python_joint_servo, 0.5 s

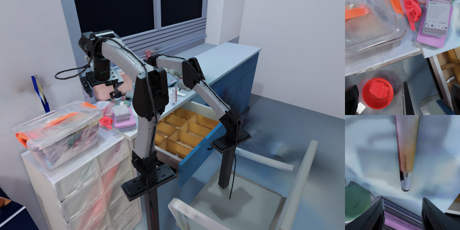R joints 17 147 142 -77 -15 85, 487 -33 76, 6 28 -96, -91 -38 -17, 43. L joints 14 77 97 -84 7 11, 271 276 308, 45 -1 -89, 1 -100 2, 98. Camera -552 489 702, 70 -47 -54, -56 -83 0
right.servo_j([0.301, 2.559, 2.473, -1.340, -0.259, 1.479])
right.gripper.move(0.043)
left.servo_j([0.238, 1.344, 1.697, -1.473, 0.115, 0.193])
left.gripper.move(0.098)

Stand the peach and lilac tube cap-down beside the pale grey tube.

right.servo_j([0.311, 2.594, 2.529, -1.378, -0.225, 1.475])
right.gripper.move(0.044)
